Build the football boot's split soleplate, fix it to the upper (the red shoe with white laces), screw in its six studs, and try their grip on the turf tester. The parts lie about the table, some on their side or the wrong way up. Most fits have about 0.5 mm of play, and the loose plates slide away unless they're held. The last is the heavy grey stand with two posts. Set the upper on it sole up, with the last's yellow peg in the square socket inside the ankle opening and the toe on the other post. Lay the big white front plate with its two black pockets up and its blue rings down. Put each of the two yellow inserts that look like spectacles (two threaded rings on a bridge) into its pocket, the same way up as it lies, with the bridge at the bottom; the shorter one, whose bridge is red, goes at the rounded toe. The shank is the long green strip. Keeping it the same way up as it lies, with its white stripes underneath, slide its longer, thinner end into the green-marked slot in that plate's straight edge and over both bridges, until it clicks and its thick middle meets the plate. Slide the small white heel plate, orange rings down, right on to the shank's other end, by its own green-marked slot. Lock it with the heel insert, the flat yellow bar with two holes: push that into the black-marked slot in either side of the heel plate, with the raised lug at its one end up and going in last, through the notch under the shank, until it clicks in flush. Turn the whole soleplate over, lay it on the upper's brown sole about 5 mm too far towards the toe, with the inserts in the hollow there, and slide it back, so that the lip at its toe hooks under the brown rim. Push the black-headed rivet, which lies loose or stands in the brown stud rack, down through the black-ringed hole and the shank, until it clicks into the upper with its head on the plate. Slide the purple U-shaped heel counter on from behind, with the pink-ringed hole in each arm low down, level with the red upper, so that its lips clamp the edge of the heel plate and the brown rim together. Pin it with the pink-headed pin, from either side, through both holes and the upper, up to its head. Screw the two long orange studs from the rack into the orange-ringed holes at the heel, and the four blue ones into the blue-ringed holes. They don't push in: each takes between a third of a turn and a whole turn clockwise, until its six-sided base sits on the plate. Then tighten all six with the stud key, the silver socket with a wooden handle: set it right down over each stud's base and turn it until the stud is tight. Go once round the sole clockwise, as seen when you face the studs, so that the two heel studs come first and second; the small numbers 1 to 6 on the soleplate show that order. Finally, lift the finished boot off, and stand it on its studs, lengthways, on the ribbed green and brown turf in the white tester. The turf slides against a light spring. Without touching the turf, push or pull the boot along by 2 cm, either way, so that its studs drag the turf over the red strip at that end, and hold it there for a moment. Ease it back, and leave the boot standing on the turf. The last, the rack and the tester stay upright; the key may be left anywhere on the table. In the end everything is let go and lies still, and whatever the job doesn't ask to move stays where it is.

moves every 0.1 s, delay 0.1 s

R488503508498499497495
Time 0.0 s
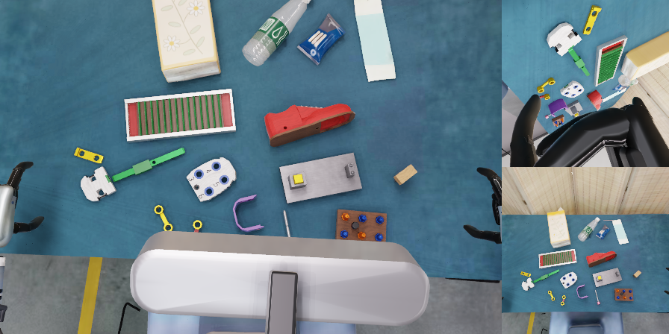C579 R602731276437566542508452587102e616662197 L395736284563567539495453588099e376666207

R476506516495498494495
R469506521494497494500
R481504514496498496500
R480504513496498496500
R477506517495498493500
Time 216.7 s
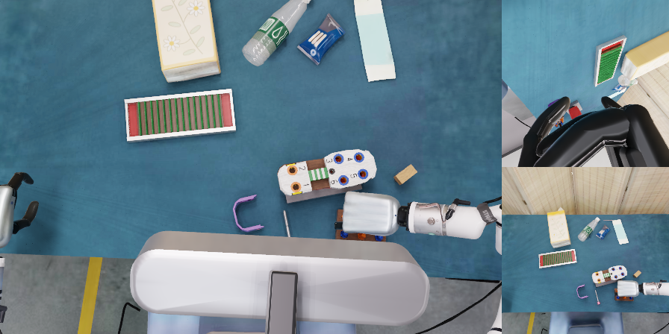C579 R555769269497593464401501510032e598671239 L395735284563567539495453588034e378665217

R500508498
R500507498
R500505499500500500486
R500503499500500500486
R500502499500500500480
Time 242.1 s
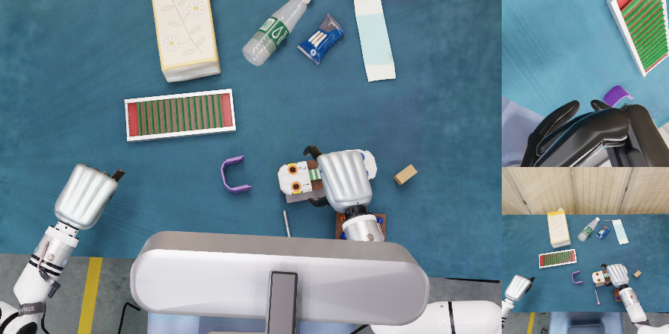C579 R527740290434574509489479597082e600683229 L430746289548586514548460578012e384670230

R466518505494497500500 L471491495500490493500
R478512503497498500500 L481494498500493495500
R480513503497498499500 L481494498501493495500
R476518506495498499500 L477492496501491493500
R468520505494497500500 L471491495501489493500
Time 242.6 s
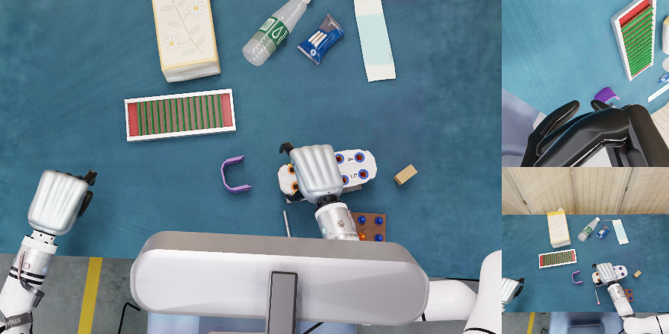C579 R515748293435576501486486598082e591688237 L419743287556580521531456584012e381669224

R479513502496498500500 L481493498501493496500
R479513502497497499500 L481494498500494496500
R476517506496497498500 L477492497500492493500
R471517504495497499500 L473492496501491494500
R478513503496498500500 L480494497501493496500
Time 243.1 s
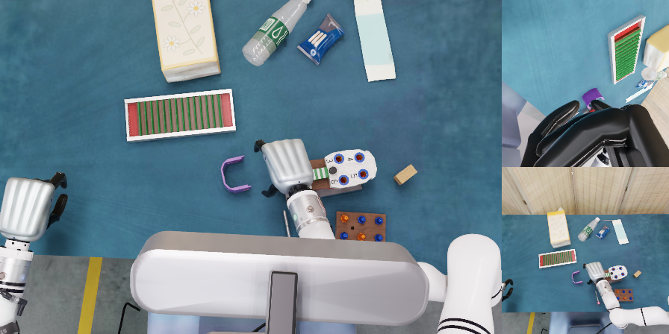C579 R503757296436577492481494598082e580690243 L408739285561574529514454588012e379668219

R484512501497498500500 L483494498500494497500
R488512501 L485494498500494496500
R489511500 L486495498501495496500
R491509500499499500500 L489496498501496497500
R492507500 L490496499500497498500
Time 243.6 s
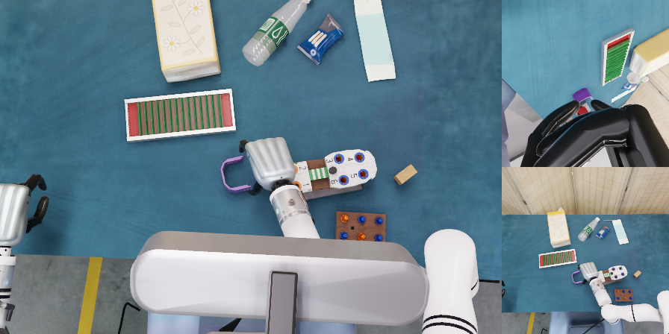C579 R497762297437576489480498598082e574692245 L401737284563570535503453588012e378667216

R494506500498499500500 L492497499500497498500
R494506500 L493497499500497499500
R495505501 L494497499500497498500
R494505500 L493497499501498498500
R495504500 L494498499501498499500
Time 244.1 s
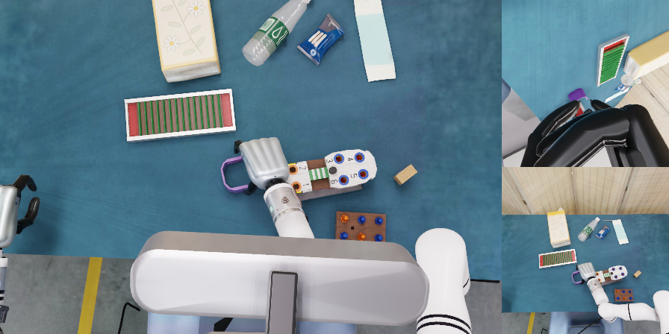C579 R494766298437577486479500598082e571693246 L396736283563568538496454588013e378665215

R497501500e496497504 L497499500
Re497495504
hold
hold
hold
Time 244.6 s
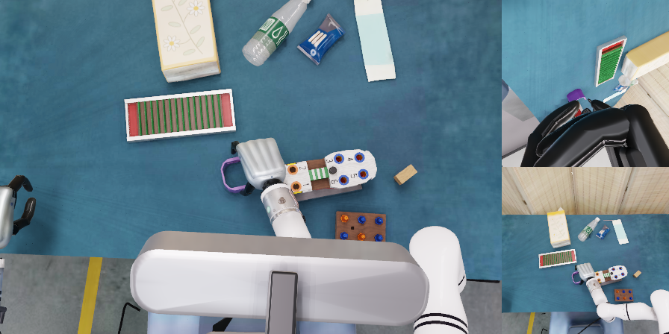C579 R493766298437576486478500598082e569693246 L395736283563567539495453588013e377665214

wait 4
R499505500
R498510500
R496511499499500500500
R496507498
R497506498
R496507498
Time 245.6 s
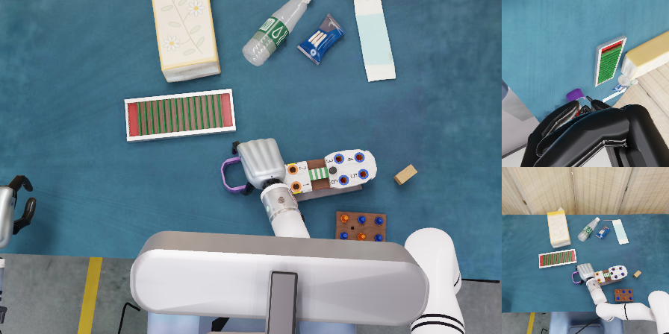C579 R493770298437576486479500598082e567694246 L395736283563567539495453588013e377666214

R496508498e493500502
R497507498e493498503
R498503499500499499484
R499501499500500500484
R499500499500500500475
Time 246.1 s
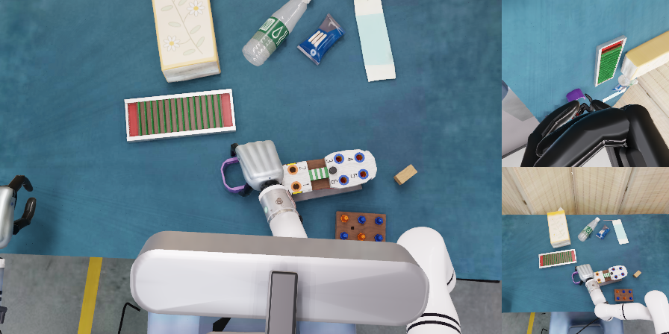C579 R492773298437576486479501598076e565694246 L395736283563567539495453588013e377666214

R499500500500500500483
R498500499500499500485
R498500499500499500485
R499500500500500500485
R499500500
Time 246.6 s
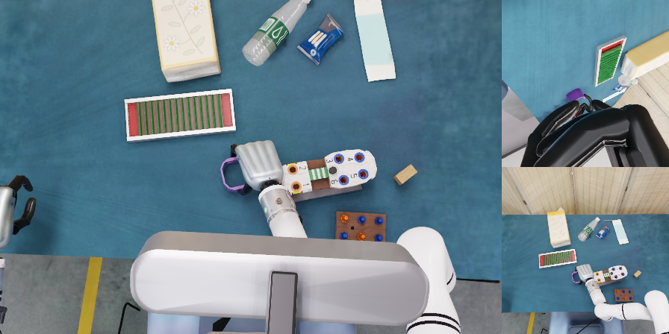C579 R492773298437576486479501598071e565694247 L395736283563567539495453588013e377666214

hold
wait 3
R500484500
R500469500
R505456500
R511454497
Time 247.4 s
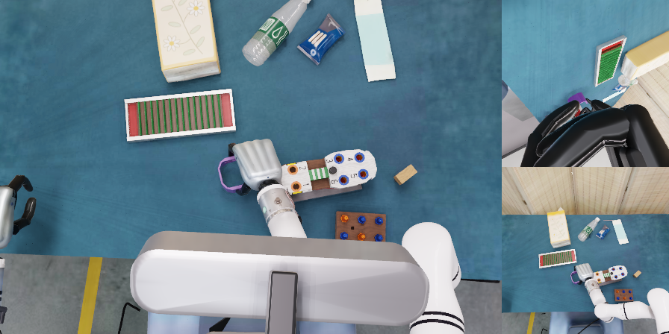C579 R491764297437576485478501598071e567691248 L395736283563567539495453588013e377666214

R518470491501503500490
R522487488501504499490
R522497486500503499490
R518497491501502499490
R515502496
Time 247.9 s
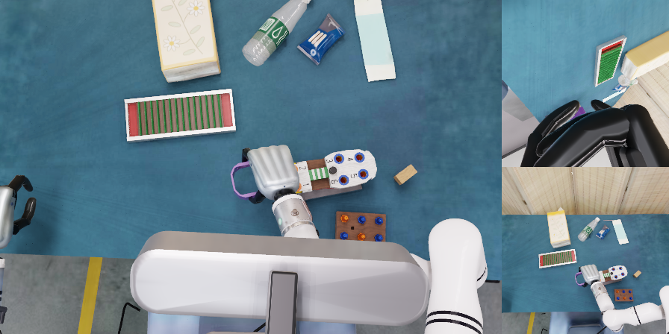C579 R499754291437577488482500598071e574685249 L395736283563567539495453588013e377666214

R512504498
R510505499
R507504499500501500490
R507504500
R507504500
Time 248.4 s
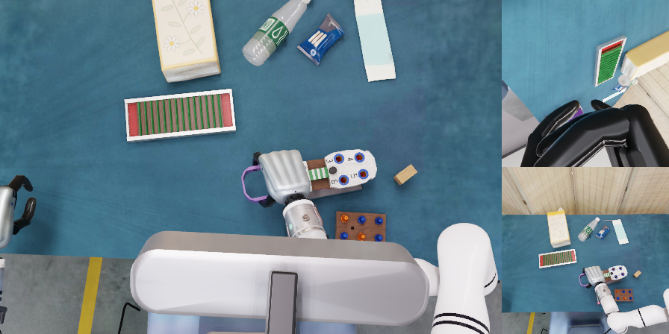C579 R504756290437577489483500599071e577686247 L395736283563567539495453588013e377666214

R507505499
R507503500
R505502500
R502500500
hold
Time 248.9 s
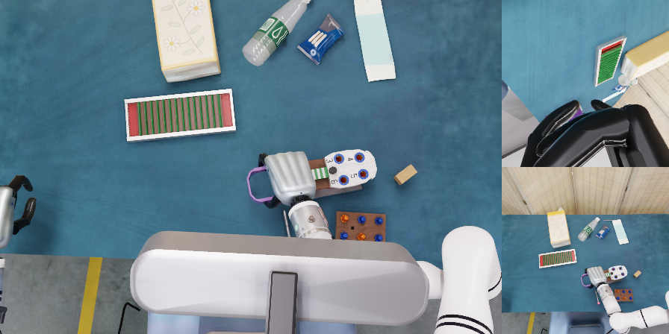C579 R506757289437577490484500599071e579686246 L395736283563567539495453588013e377666214

hold
R505500502
R509499503
R512499503500501501490
R511499502
R510500502
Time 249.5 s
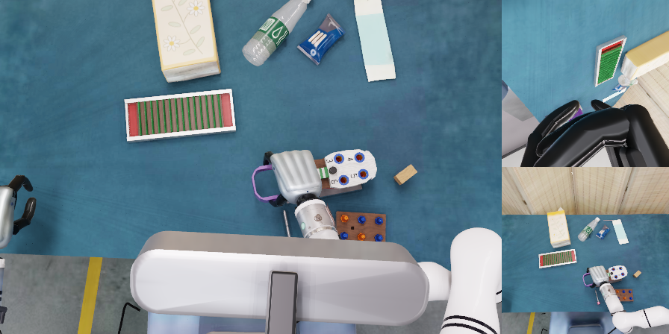C579 R509757290436576490484500599071e582685245 L395736283563567540495453588013e377666214

R508500502
R508500501
R508500501
R508500502
R509500502
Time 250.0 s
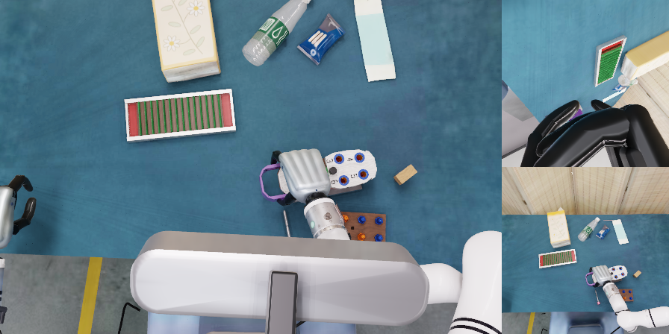C579 R513757290436576489484500599071e586683244 L395736283563567540495453588013e377666214

R508500502
R509500503
R512501504
R512501504
R509501503
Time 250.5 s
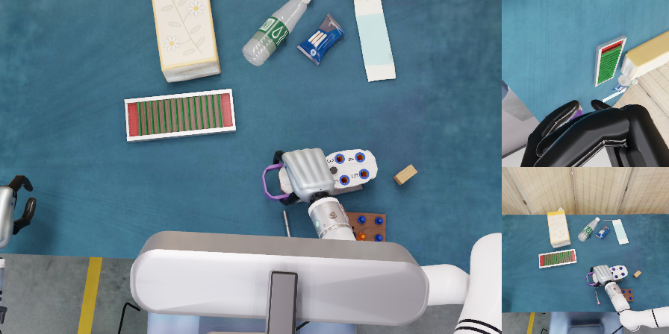C579 R515757291436576489483500599071e588682243 L395736283563567540495453588013e377666214

R503500501
hold
hold
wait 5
R504499502
R508499502
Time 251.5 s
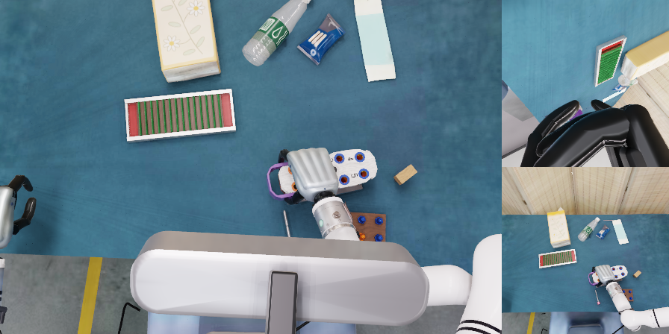C579 R517757291436576490484500599071e589682242 L395736283563567540495453588013e377666214

R506500502
R505500501
R506500501
R507500502
R506500502
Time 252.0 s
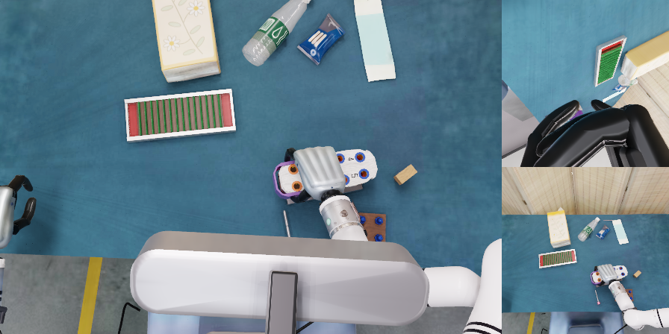C579 R520757292436576490484500599071e591680241 L395736283563567540495453588013e377666214

R506500502
R506500501
R503500501
R503501501
R503501501
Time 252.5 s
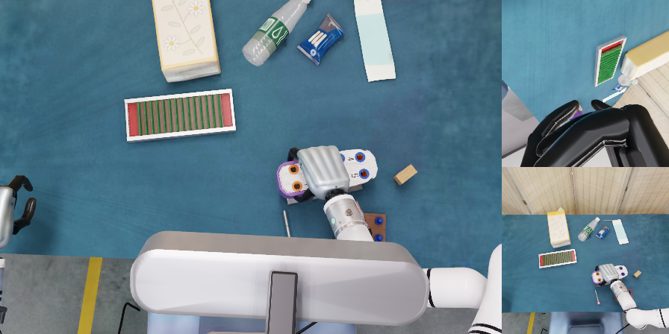C579 R522757292436576489484500599071e593679240 L395736283563567540495453588013e377666214

R503501501
R503501501
R503501501
R503501501
R503501501
R502501501
R502501501
R502501501
R502501501
R502501501
R502501501500501499514
R502501501
R502501501500501500516
R498501499500499501510
R495500498500498501507
